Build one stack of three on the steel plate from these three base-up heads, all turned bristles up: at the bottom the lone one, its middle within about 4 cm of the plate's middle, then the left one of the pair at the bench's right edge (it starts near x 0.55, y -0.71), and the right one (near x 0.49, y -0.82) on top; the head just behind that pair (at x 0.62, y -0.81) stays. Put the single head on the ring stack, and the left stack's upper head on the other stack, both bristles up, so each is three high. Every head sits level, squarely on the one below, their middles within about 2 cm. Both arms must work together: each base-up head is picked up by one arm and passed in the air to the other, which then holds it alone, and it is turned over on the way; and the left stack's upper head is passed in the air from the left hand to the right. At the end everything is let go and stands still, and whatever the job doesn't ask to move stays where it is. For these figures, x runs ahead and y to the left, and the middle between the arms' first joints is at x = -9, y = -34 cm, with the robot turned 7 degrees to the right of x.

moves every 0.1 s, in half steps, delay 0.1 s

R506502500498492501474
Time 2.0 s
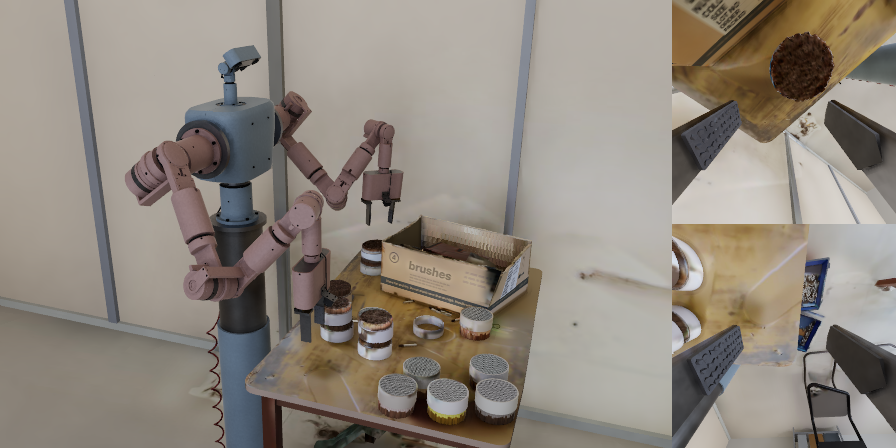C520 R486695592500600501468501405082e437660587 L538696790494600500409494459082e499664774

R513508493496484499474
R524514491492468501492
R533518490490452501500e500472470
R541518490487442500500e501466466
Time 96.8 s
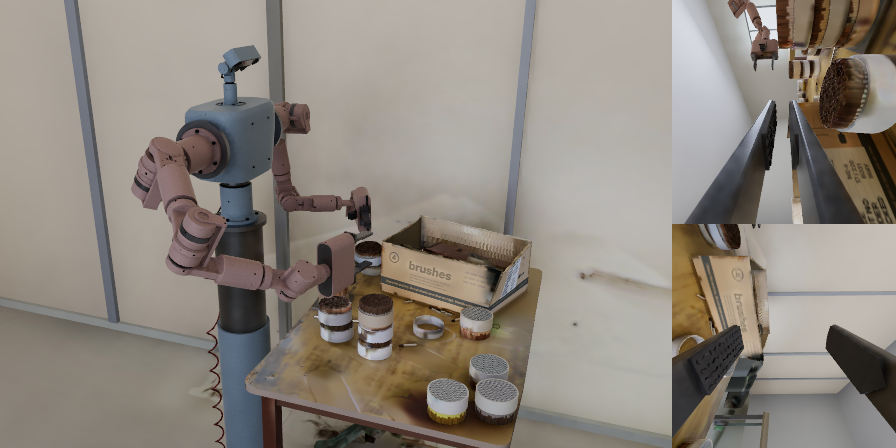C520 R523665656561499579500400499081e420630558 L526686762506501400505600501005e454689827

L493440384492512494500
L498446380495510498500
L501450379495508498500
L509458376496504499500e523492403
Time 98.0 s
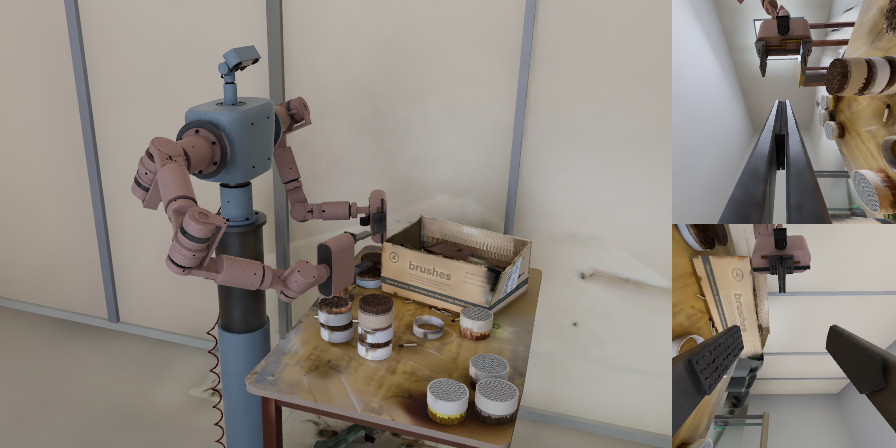C520 R523665656561499579500400499081e420630558 L533666686498498400502600498000e467682781

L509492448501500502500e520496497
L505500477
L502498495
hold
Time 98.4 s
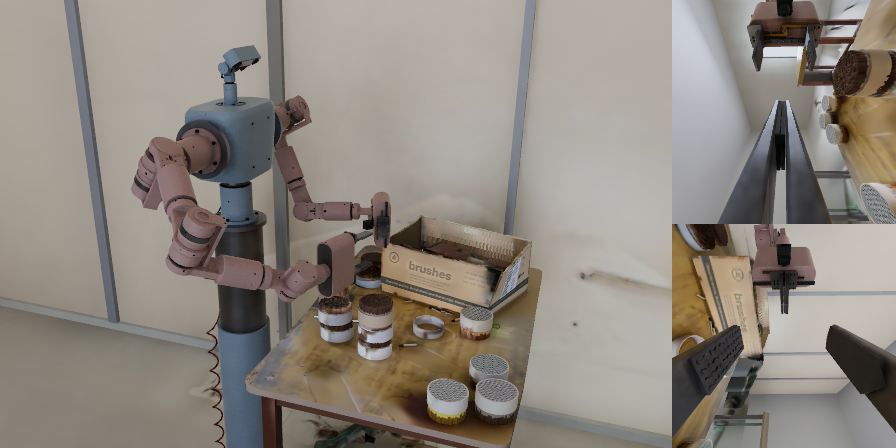C520 R523665656561499579500400499081e420630558 L534665676498500400500600499000e470681778

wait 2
L495506515506502498540
L489512529511504496540
L480526558521510493540
L472536582530516489529e540516571
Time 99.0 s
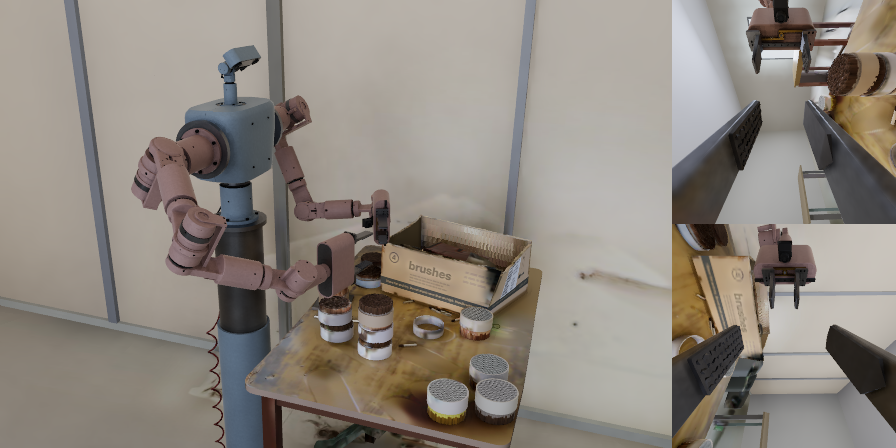C520 R523665656561499579500400499081e420630558 L533666681496505400502600505046e472682782

L469546604539520484515e555512582
L468552618545522482500
L472556618548520481500
L478560618550520480500
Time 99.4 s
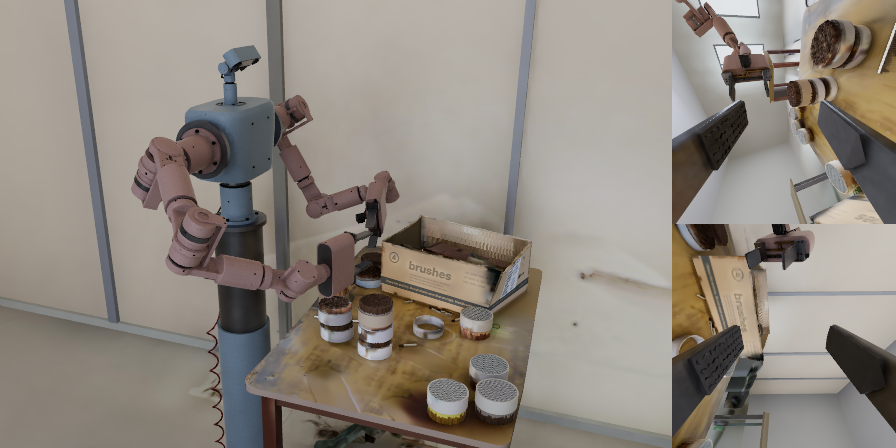C520 R523665656561499579500400499081e420630558 L525676702483534408514594532068e482683797

L488564615554520479500
L495570612557518475500
L512574604560516472500e554476525
L523580596561514470500e547476513
